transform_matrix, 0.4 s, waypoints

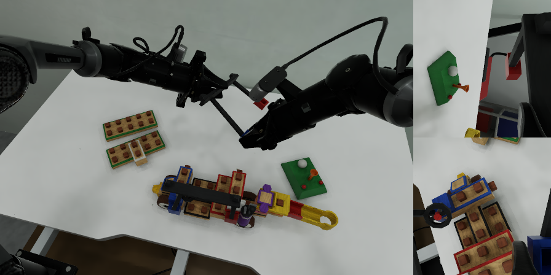R 326 -48 229, 3 62 -78, 89 -37 -26, 36. L 434 35 238, 24 -90 -37, 13 -35 93, 21. Camera 21 -22 643, 56 12 -82, 21 -98 0
right matrix: 0.454 0.891 0.026 0.326 0.691 -0.371 0.621 -0.048 0.563 -0.264 -0.784 0.229; gripper: 0.036
left matrix: 0.961 0.133 0.241 0.434 0.273 -0.346 -0.898 0.035 -0.036 0.929 -0.369 0.238; gripper: 0.021

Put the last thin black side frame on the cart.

right matrix: 0.453 0.891 0.026 0.325 0.692 -0.370 0.620 -0.063 0.562 -0.263 -0.784 0.249
left matrix: 0.952 0.125 0.280 0.434 0.306 -0.350 -0.885 0.057 -0.013 0.929 -0.371 0.252; gripper: 0.000
